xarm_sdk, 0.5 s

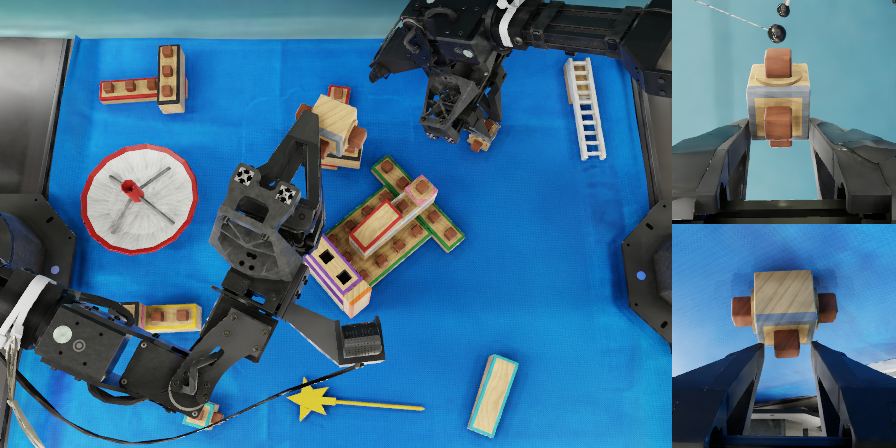R 206 -192 49, -24 -51 -83, 86 -51 7, 24. L 31 25 361, 91 -41 3, 4 1 -100, 30. Camera -174 -5 791, 30 2 -95, 2 -100 -2
right.set_servo_cartesian([206.4, -192.0, 49.3, 175.5, 33.7, 56.7])
right.set_gripper_position(298)
left.set_servo_cartesian([30.6, 24.6, 360.8, -88.0, 1.5, -114.3])
left.set_gripper_position(371)

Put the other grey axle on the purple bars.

right.set_servo_cartesian([212.2, -181.0, 68.2, 175.4, 33.7, 56.7])
right.set_gripper_position(301)
left.set_servo_cartesian([30.6, 24.7, 360.6, -88.1, 1.6, -114.4])
left.set_gripper_position(0)
